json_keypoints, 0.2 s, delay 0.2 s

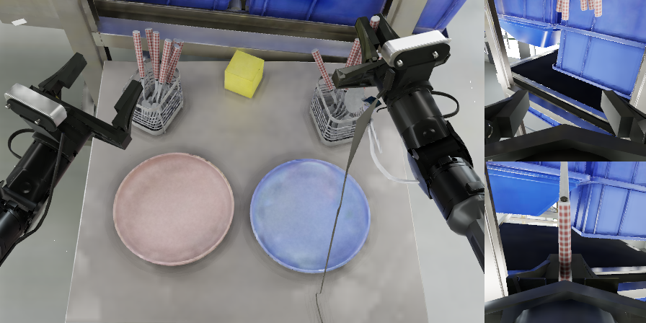R 486 -189 309, 96 29 2, -29 96 1, 10. L 424 186 258, 88 -46 12, 46 89 -1, 84. Camera -2 8 860, 44 -3 -90, 1 -100 3
{"right": {"points": [371.6, -223.9, 306.1, 490.7, -203.1, 308.8, 481.8, -174.1, 309.0]}, "left": {"points": [318.7, 241.3, 243.1, 448.4, 232.1, 257.4, 400.2, 140.2, 258.0]}}

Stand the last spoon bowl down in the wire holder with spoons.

{"right": {"points": [378.5, -232.4, 303.1, 495.1, -206.3, 317.9, 489.1, -187.2, 318.0]}, "left": {"points": [318.8, 241.5, 243.1, 448.5, 232.6, 257.4, 400.2, 140.2, 257.9]}}
